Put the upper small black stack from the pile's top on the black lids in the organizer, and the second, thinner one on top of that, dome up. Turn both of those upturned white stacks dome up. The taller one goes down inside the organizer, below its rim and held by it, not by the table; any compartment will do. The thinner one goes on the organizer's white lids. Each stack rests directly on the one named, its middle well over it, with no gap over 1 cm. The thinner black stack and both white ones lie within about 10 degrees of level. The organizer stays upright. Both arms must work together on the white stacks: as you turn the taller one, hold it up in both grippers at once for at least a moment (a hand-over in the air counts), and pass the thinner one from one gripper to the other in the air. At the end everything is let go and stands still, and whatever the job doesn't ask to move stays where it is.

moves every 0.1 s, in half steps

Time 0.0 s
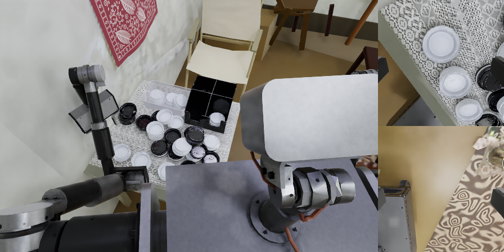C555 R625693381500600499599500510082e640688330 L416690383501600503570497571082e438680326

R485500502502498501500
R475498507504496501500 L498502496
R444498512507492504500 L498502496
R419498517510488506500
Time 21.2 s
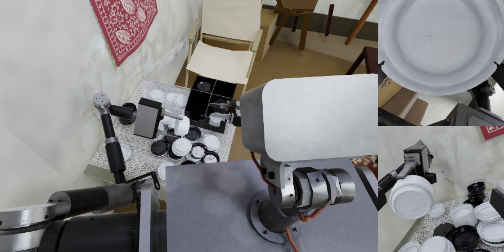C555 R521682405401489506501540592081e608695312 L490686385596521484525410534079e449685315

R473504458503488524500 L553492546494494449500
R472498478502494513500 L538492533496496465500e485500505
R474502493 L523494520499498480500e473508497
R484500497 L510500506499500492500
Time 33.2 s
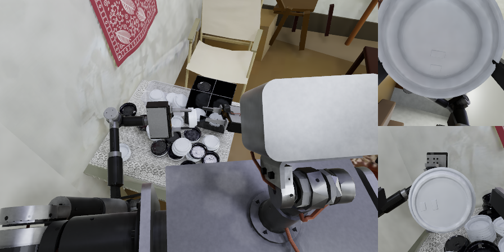C555 R515682399403477501492538592081e598693310 L501684394600499504498407537079e443693304

R482492503500500497500
R466492502
R453492502501500498500
R457500497
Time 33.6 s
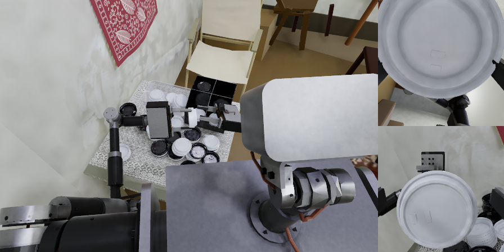C555 R508681400402479501493538592081e596692311 L501684394600499504497407537079e443693304

R463508491e501502498
R478514491e511506496
R489520491
R497510497500502500495
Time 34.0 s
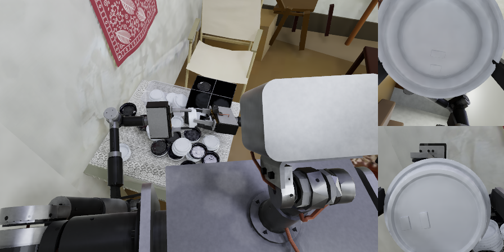C555 R503683398402478501493538592080e596692311 L501684394600499504497407537079e443693304

R498502499500500500495
R500500500500500500491
R500500500501500498495
R500500500500500500495
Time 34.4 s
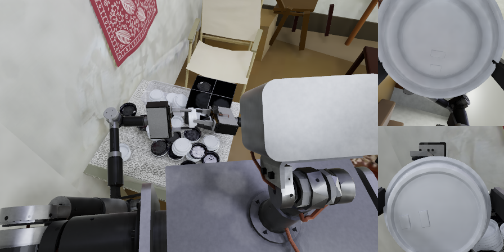C555 R503683398402478501493538592079e596692311 L501684394600499504498407537079e443693304

R500500500500500500495
R500500500500500500505
hold
hold
L500500500501500498514
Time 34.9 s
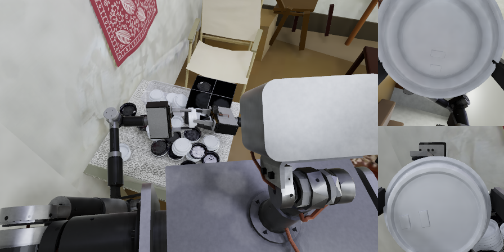C555 R503683398402479501493538592079e596692311 L501684393600499504497407537080e443693304

hold
hold
hold
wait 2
L491500498
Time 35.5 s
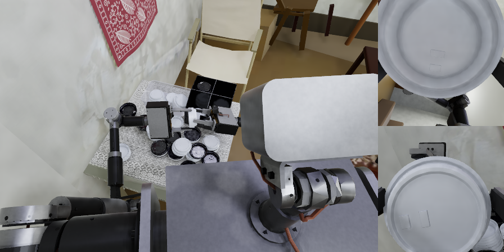C555 R503683398402479501493538592079e596692311 L501684393600498503497407537082e443693304

L481498494
R504502501502500491500 L473498476e460514473
R507504504505500483500 L466498460e453520456
R513510509509500465500e551510518 L472502447
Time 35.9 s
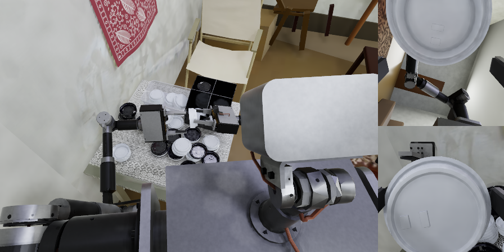C555 R503684398401485501495537593079e597693311 L496684389600498504496407536082e437695300

R521514513514500451500e566508531 L481502440
R530518518517502441500 L491502455
R531516519520502432500 L499502470e476510463
R534514522521500431500 L502500483e467508477
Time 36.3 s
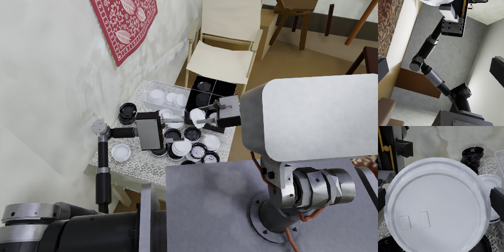C555 R509689402406535502511523597079e612692323 L494683379600498504496407536082e434698290

R533512523520500432500 L499504492
R534514525521502431500
R536514526521502433500
R536516526521500433500 Le480502496
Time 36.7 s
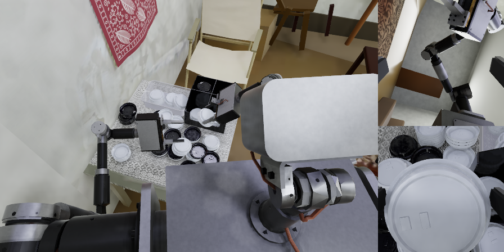C555 R518694406438577511518501598079e615682341 L494684379600498504497407536082e432698289

R537518527520500432500 Le477502496
R536518532517500438500
R532520533516500442500
R525518538512500460500e460466524
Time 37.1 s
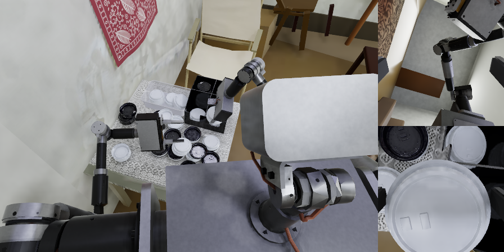C555 R526699413477595522514481597079e609670353 L494684378600498504497407536082e430698289

R519518538508500475500e468482509
R510516528504500490500 Le480500496
R506512521 Le480500496
R504504511
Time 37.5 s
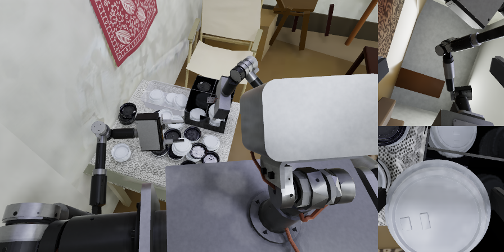C555 R528703419485596524512477597079e606668355 L494684379600498504497407536082e428698289

hold
hold
hold
R501502508
R502504515
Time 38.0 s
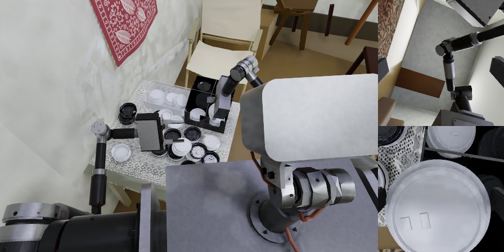C555 R528703420485596524512478597079e606667355 L494684379600498504497407537082e428698289

R503510527
R505514537500498500500
R505526528e485504492
R503538518e485514484
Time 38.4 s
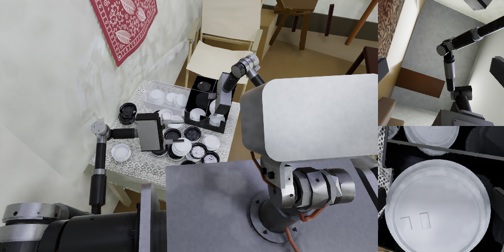C555 R530707427485596525512477597079e605667355 L494684379600498504497407537082e427698289

R499548504
R501550498
R505544497
R507540498
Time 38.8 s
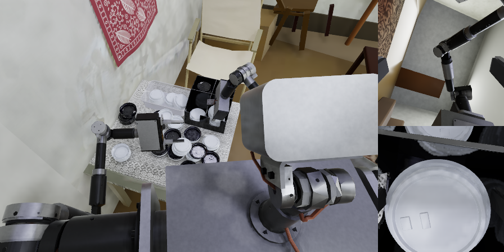C555 R529715427484596524511477597079e604670352 L494684379600498504497407537082e427698289

R507530498
R508520497
R504510498497500500514e494508489
Re489506491
